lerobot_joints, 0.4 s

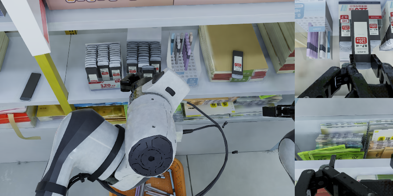R joints -5 -63 -6 -160 -1 128 -10, 355 -386 31, 51 0 -86, 1 100 1, 88. L joints 5 -49 -42 -138 2 150 -42, 417 7 163, 85 -3 -52, 4 100 0, 32. Camera -3 33 718, 52 -3 -85, -6 -100 0
{"right_j1.pos": -5.2, "right_j2.pos": -62.6, "right_j3.pos": -6.2, "right_j4.pos": -159.5, "right_j5.pos": -1.2, "right_j6.pos": 127.6, "right_j7.pos": -10.3, "right_grip.pos": 100, "left_j1.pos": 5.3, "left_j2.pos": -48.8, "left_j3.pos": -42.1, "left_j4.pos": -138.0, "left_j5.pos": 2.3, "left_j6.pos": 149.9, "left_j7.pos": -41.5, "left_grip.pos": 36}

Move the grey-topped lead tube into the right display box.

{"right_j1.pos": -5.2, "right_j2.pos": -62.6, "right_j3.pos": -6.2, "right_j4.pos": -159.5, "right_j5.pos": -1.2, "right_j6.pos": 127.6, "right_j7.pos": -10.3, "right_grip.pos": 100, "left_j1.pos": 9.8, "left_j2.pos": -47.7, "left_j3.pos": -46.1, "left_j4.pos": -134.7, "left_j5.pos": 3.2, "left_j6.pos": 152.5, "left_j7.pos": -44.0, "left_grip.pos": 0}
